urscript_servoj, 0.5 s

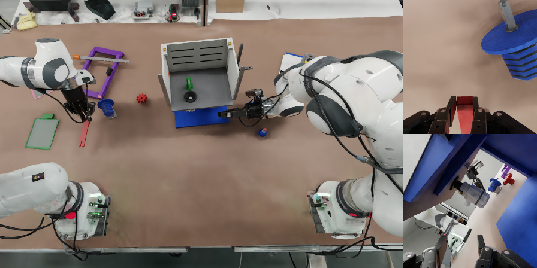R joints 53 45 -26 -130 119 74 -107, 347 -64 104, -17 98 6, 52 14 -84, 44. L joints 19 7 -17 -144 8 129 0, 345 549 75, -43 1 -90, -6 -100 1, 24. Camera -51 23 935, 35 0 -94, 0 -100 -1
servoj([0.9281, 0.7800, -0.4619, -2.2615, 2.0771, 1.2857, -1.8675]) # right
rq_move(124) # right
servoj([0.3282, 0.1177, -0.2978, -2.5111, 0.1353, 2.2514, 0.0051]) # left
rq_move(185) # left

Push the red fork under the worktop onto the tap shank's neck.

rq_move(123) # right
servoj([0.3524, 0.0782, -0.2733, -2.4659, -0.1066, 2.1711, -0.2336]) # left
rq_move(255) # left
